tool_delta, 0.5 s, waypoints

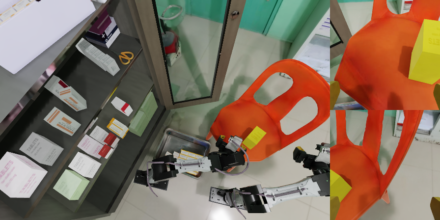R 556 948 180, 22 55 80, 97 -4 -24, 94. L 250 1092 265, 45 51 74, 85 0 -52, 93. Camera 1257, -10 91 40, 99 11 0

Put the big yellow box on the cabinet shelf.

L495575517477499515501
